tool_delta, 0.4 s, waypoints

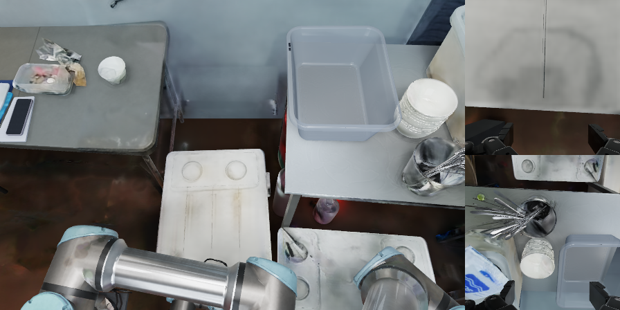R 474 510 349, 4 87 48, -100 1 5, 88. L -140 1378 123, -16 98 14, 99 16 3, 87. Camera 1728, -4 89 46, 100 5 0

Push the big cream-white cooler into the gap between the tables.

L500501505497502500501
